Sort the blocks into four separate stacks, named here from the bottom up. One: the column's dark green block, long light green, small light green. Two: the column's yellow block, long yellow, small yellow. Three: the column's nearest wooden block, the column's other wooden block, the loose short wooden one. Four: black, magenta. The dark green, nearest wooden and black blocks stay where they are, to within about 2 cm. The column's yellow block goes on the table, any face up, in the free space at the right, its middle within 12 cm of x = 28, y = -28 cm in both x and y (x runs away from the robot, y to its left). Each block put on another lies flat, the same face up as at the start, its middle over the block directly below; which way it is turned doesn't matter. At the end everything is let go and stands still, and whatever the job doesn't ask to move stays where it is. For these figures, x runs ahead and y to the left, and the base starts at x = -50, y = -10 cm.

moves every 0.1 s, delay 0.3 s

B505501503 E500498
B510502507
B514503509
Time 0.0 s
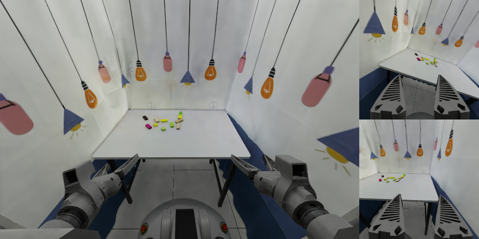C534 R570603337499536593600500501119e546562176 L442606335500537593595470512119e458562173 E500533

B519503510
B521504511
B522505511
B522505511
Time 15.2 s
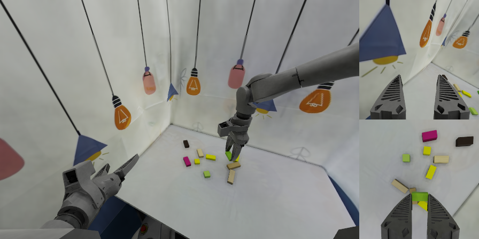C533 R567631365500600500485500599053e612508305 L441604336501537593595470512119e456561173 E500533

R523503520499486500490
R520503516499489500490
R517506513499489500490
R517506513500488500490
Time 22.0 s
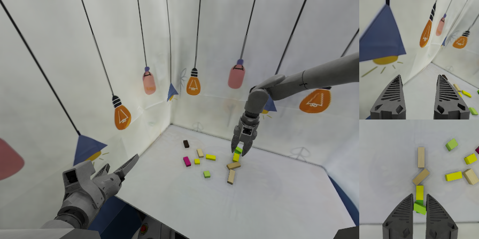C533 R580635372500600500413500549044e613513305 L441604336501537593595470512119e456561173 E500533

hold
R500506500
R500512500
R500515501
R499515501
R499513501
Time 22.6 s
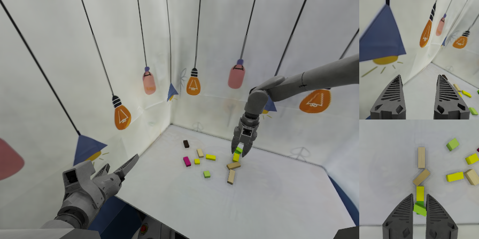C533 R581637371501600500413501549044e613515305 L441604336501537593595470512119e456561173 E500533

R499511501
R499508501
R499506501
R499503502501499501471
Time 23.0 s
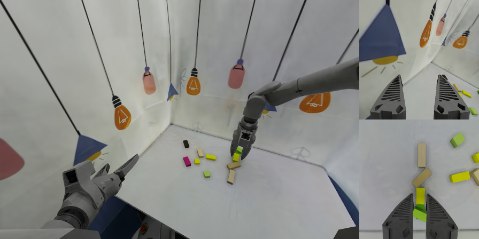C533 R581642371501600499413501549044e613517306 L441604336501537593595470512119e456561173 E500533

R499501502501499501471
R499500500500500500487
R499500500500500500489
R499500500500500500489
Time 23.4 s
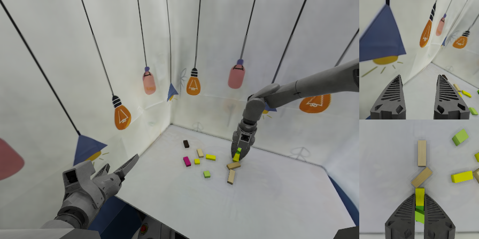C533 R581644371501600500413500549028e612518306 L441604336501537593595470512119e456561173 E500533

R499500500500500500489
R499493500
R499487500
R500478501
R500474500
R510478497500498501490e510496489
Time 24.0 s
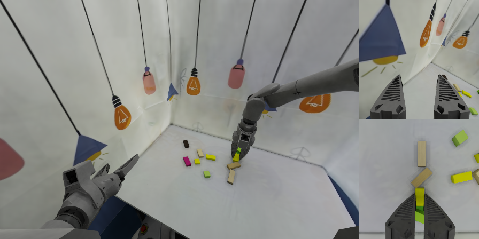C533 R581643371501600500413501548027e613518306 L441604336501537593595470512119e456561173 E500533

R521485493500497501490e513500485
R531492490500496500490
R535494489500496500490
R530496491500497500490
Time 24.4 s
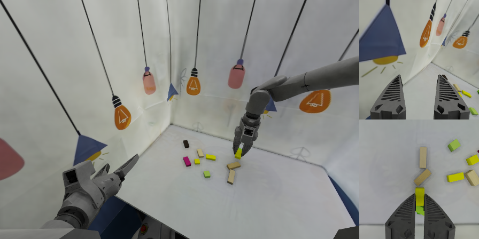C533 R583635370500600500412500547027e615515303 L441604336501537593595470512119e456561173 E500533

R530498491500497500490
R533500489500497500490
R531500489500498500490
R529501490500497500490e509509486
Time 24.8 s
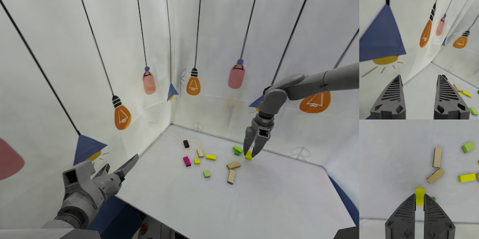C533 R594633367500600500409500542027e620516297 L441604336501537593595470512119e456561173 E500533

R528503490500497500490e508511487
R523506489500498501490
R516504492
R511504495500498500490
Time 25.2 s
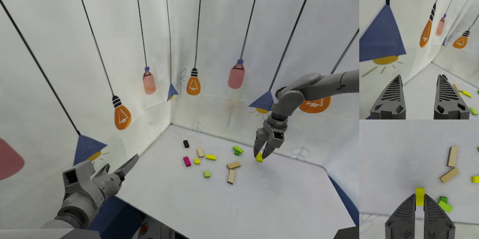C533 R607633363501600501407501537027e623517292 L441604336501537593595470512119e456561173 E500533

R510506496
R509507496499498500490
R508505497
R505504497500498500490
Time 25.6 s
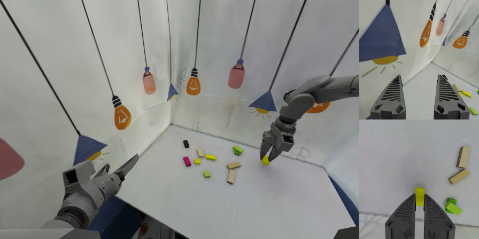C533 R613635361501600501406500535027e625520289 L441604336501537593595470512119e456561173 E500533

R502504498
R500505498
R500505499
R500506500
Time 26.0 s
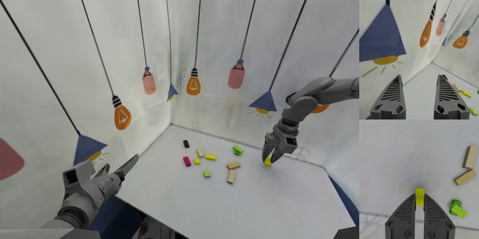C533 R616637360501600501406501533027e625521289 L441604336501537593595470512119e456561173 E500533

R500506501
R501503501
R501501502
R501500502
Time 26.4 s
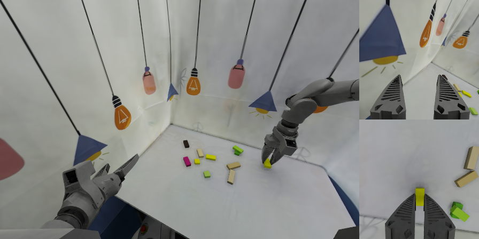C533 R615640359500600500405500532027e625522289 L441604336501537593595470512119e456561173 E500533

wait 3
R501502501
R500505501
R500507500
R500507500
R501506500
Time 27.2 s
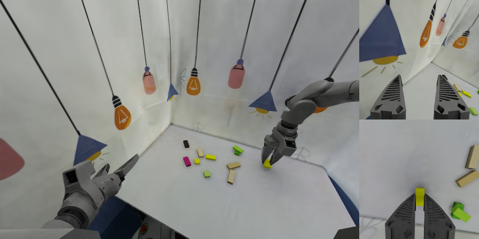C533 R616641359500600500405500532027e625522289 L441604336501537593595470512119e456561173 E500533

R500504500
R500502500500500500523
R500501500500500500523
R500500500500500500517
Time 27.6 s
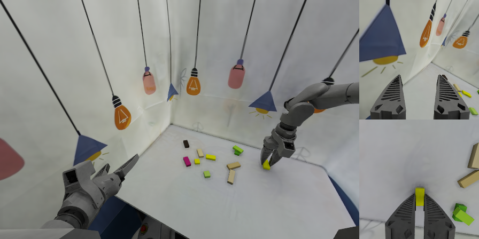C533 R616643359500600500405500532028e625523290 L441604336501537593595470512119e456561173 E500533

hold
hold
hold
hold
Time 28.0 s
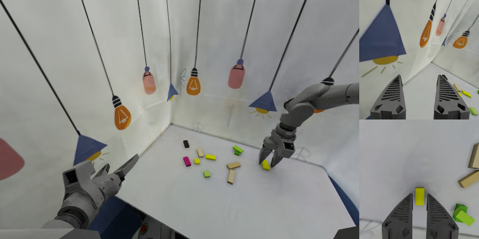C533 R616643359500600500405500533049e625523290 L441604336501537593595470512119e456561173 E500533

R500497500
R500493500
R500488500
R498486499
R488481498499494501537
R478477498499488501537
R470480499500486500519
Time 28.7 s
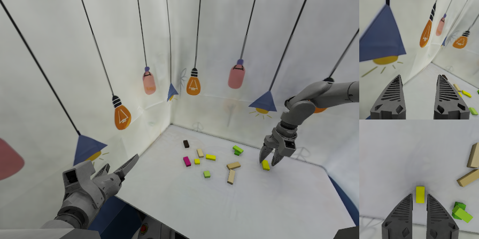C533 R616641360501600501405501533049e625522290 L441604336501537593595470512119e456561173 E500533

R465485500500487500500
R464488500500487500500
R479492500500492500500e498500504
R478495499500492499500e497502504
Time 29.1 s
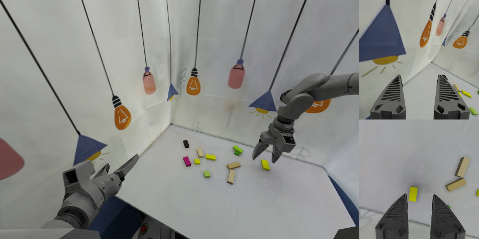C533 R607634359500600500402500519084e624519290 L441604336501537593595470512119e456561173 E500533

R471501494499489499500
R463500495499487500500
R477500497499492500500
R477502498500492500500
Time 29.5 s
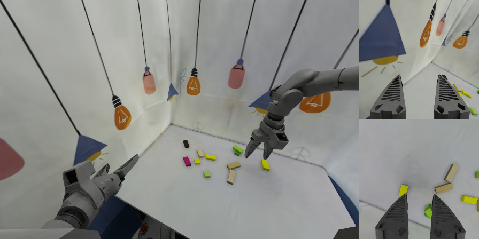C533 R596630360500600501400500505084e623518293 L441604336501537593595470512119e456561173 E500533

R471504498500490500500
R469504497499490500500
R478503497499492500500
R482505498500493500500
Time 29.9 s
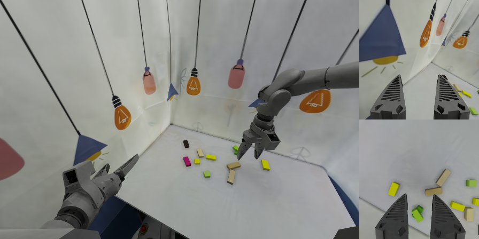C533 R585631359500600501400500492084e620517297 L441604336501537593595470512119e456561173 E500533

R485507498500492500500
R487507498499493500500
R490506496499494500500
R493505496499495500500e498506503
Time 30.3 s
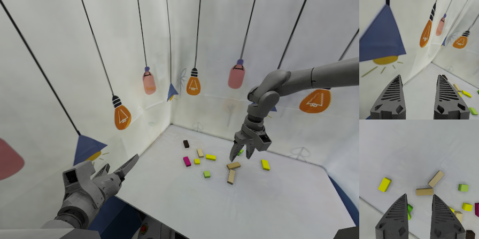C533 R576632359500600501402501481084e617517301 L441604336501537593595470512119e456561173 E500533

R495503496
R500506495
R502506497
R501506498
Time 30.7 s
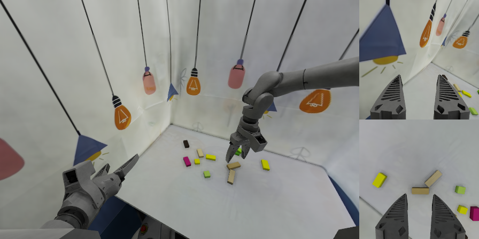C533 R572633359500600501404500473084e615518303 L441604336501537593595470512119e456561173 E500533

R500506500
R500506500
R500504499
hold
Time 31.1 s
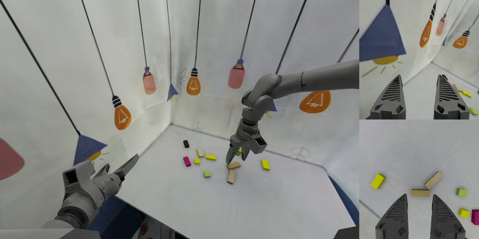C533 R572636358500600500404500473084e615519303 L441604336501537593595470512119e456561173 E500533

hold
hold
R499508499
R499516499
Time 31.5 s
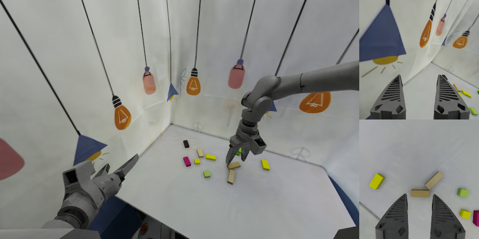C533 R572637358500600500404500473084e615520303 L441604336501537593595470512119e456561173 E500533

R499517499
R500513499
R500508500
R500506500
R500503500500500500471
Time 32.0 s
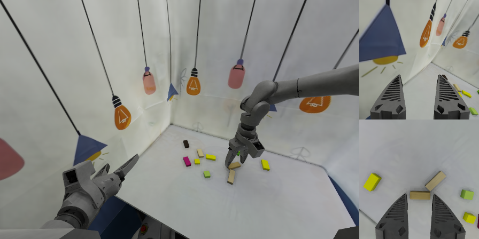C533 R572642358500600500404500473084e615522304 L441604336501537593595470512119e456561173 E500533

R500501500500500500471
R500500500500500500488
R500500500500500500489
R499500500500500500489
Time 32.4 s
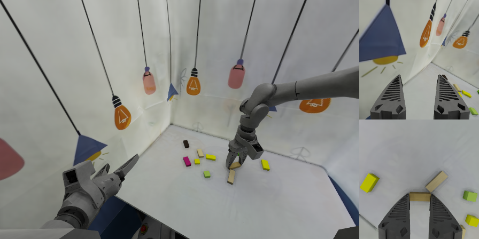C533 R572644358500600500404500473068e614523304 L441604336501537593595470512119e456561173 E500533

R500500500500500500489
R500497500
R500493500
R500488500
R500485499
R497478493
R494471488
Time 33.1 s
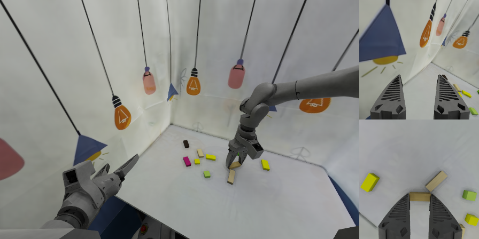C533 R572643358500600500404500473068e615522304 L441604336501537593595470512119e456561173 E500533

R490477478
R489486474e512497486
R489491476e510501487
R490493483
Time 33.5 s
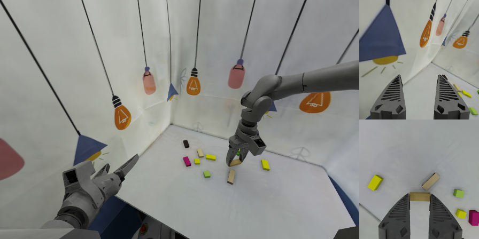C533 R569634355500600500404500473068e616519302 L441604336501537593595470512119e456561173 E500533

R493499487
R495504488
R496506488
R497506489
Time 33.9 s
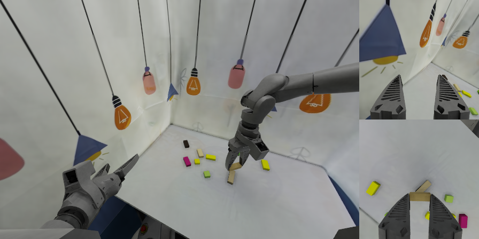C533 R565631347500600500404500472068e619518298 L441604336501537593595470512119e456561173 E500533

R499505489
R501506492
R502507495
R502508497
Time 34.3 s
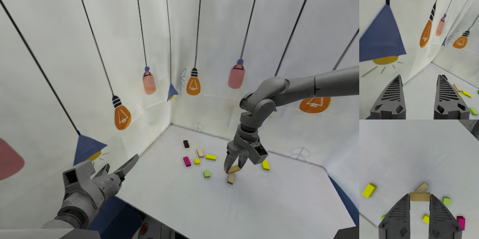C533 R563633344500600501404500472068e620519297 L441604336501537593595470512119e456561173 E500533

R501508497
R502508497
R502505497
R502503497
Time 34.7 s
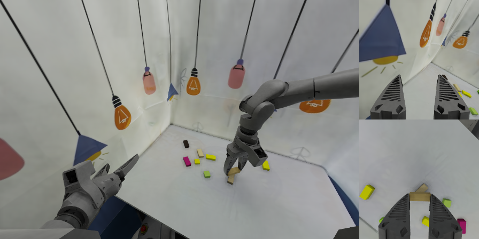C533 R563635343500600501404500473068e620520297 L441604336501537593595470512119e456561173 E500533

R502502498
R502502498
R502502498
R501502498
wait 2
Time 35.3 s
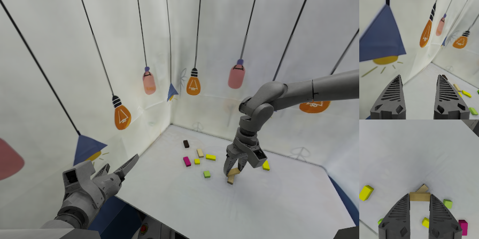C533 R563636343500600500404500473068e620520297 L441604336501537593595470512119e456561173 E500533

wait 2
R501503499
R501506499
R500507499
R500507499
R500505499
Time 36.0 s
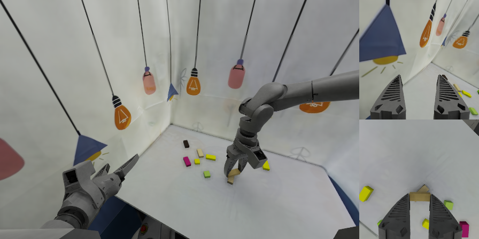C533 R563637342500600500404500473068e620521297 L441604336501537593595470512119e456561173 E500533

R500504499
R500502500500500500524
R500501500500500500524
R500500500500500500517
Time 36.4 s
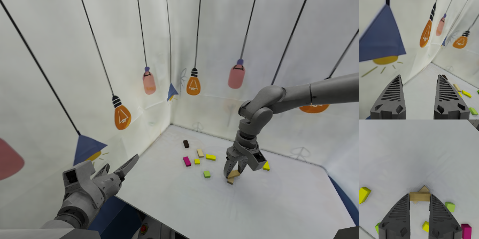C533 R563639342500600500404500473068e620522297 L441604336501537593595470512119e456561173 E500533

hold
hold
hold
hold
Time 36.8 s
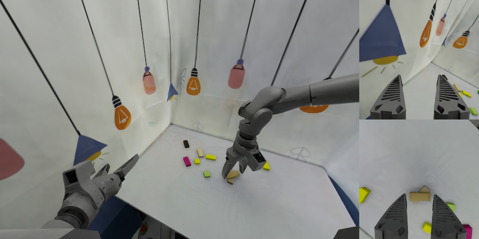C533 R563640342500600500404500473089e620522297 L441604336501537593595470512119e456561173 E500533

R500496500
R500493500
R500488500
R500485499
R488484505502499500460
R475483511504499501460
R466486516504499501472
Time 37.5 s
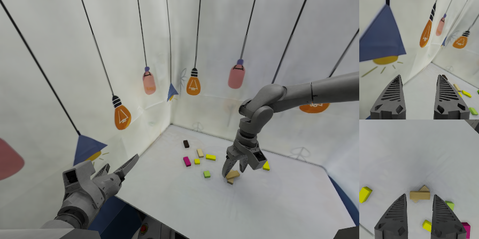C533 R563637342500600500404500473090e620521297 L441604336501537593595470512119e456561173 E500533

R465489518504499501500
R465492517504499501500e484503519
R477496510e490506511
R477500507501499501500
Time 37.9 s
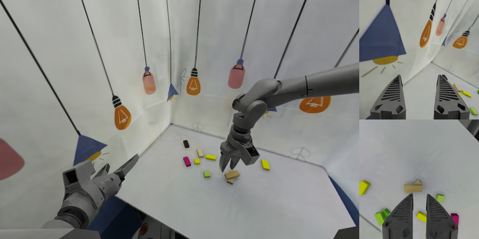C533 R554632346499600504404500472044e617518301 L441604336501537593595470512119e456561173 E500533

R470498512502499501500
R464497515503499501500
R475498510
R475499509502500501500
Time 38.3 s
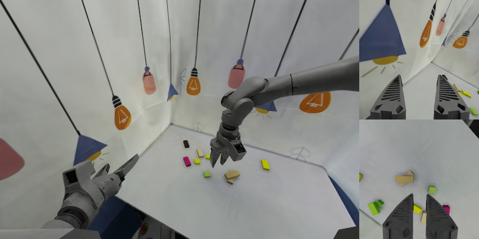C533 R543631351498600508404500471043e612519307 L441604336501537593595470512119e456561173 E500533

R469499513503500501500
R464499514503499501500
R476499509
R476501509502499501500
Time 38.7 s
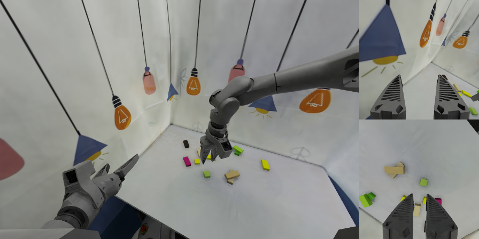C533 R532631356497599511404500471043e605519313 L441604336501537593595470512119e456561173 E500533

R470502512503500501500
R469502512503499501500
R476501509e484509508
R480503507502499501500e488509506
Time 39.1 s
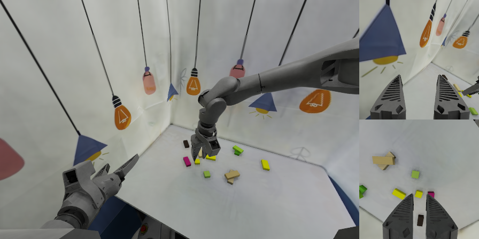C533 R522631361496599515405500470043e597520317 L441604336501537593595470512119e456561173 E500533

R485506504
R487504504502500501500
R488502505
R488501504
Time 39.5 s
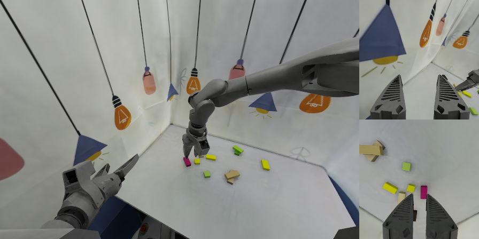C533 R513633364495598518405501469043e591523321 L441604336501537593595470512119e456561173 E500533

R491500503501499501500
R494501501
R496503500
R497504500
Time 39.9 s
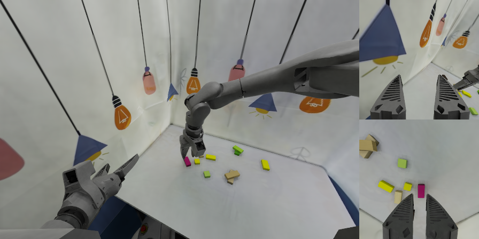C533 R510634366495598519405501469043e588524322 L441604336501537593595470512119e456561173 E500533

R498504500
R498504501
R499503500
hold
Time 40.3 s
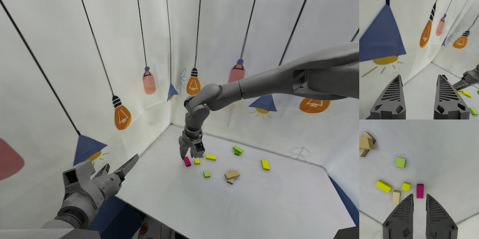C533 R509636366494598520405500468043e588525322 L441604336501537593595470512119e456561173 E500533

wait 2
R500508499
R501516499
R501516499
R500513499
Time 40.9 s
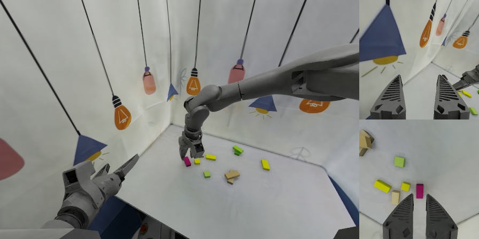C533 R509637366494598520405500468043e588526322 L441604336501537593595470512119e456561173 E500533

R500509500
R500506500
R500503500500501500470
R500501500500500500470
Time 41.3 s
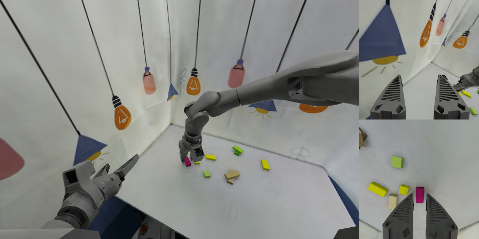C533 R509643366494598520405500468043e587529322 L441604336501537593595470512119e456561173 E500533

R500500500500500500488
R500500500500500500488
R501500500500500500488
R501497500
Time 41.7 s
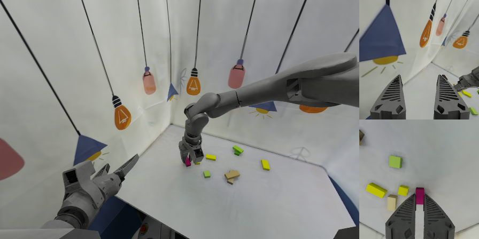C533 R509644366493598520405500469025e587530322 L441604336501537593595470512119e456561173 E500533

R500493500
R500488500
R500484500
R499478508
R498473515
R499474527
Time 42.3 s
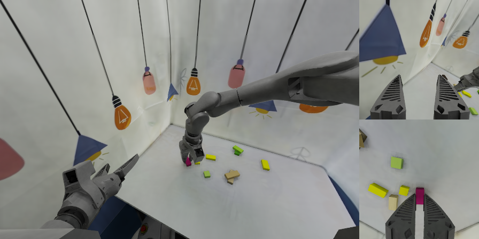C533 R509642365494598520405500469025e588529322 L441604336501537593595470512119e456561173 E500533

R499478534
R497483530e487501504
R496487530e484505505
R499494532
